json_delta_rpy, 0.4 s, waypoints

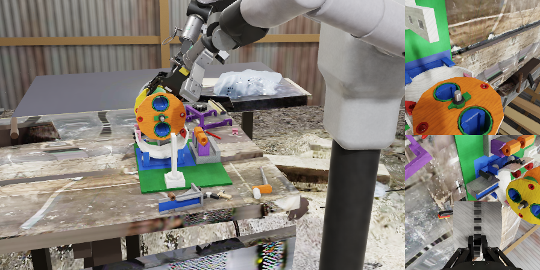R 496 -256 180, 40 52 -76, 1 82 57, 11. L 529 -46 186, 61 -35 -71, 79 12 61, 51. Camera 489 1137 531, -6 -93 -36, -100 6 0

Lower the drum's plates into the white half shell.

{"right": {"position": {"x": 0.1, "y": -0.5, "z": -0.1}, "rotation": {"roll": 0.1, "pitch": 0.6, "yaw": 0.6}, "grip": 0.00}, "left": {"position": {"x": -1.1, "y": 0.3, "z": -8.6}, "rotation": {"roll": -0.1, "pitch": 0.1, "yaw": 0.0}, "grip": 0.13}}
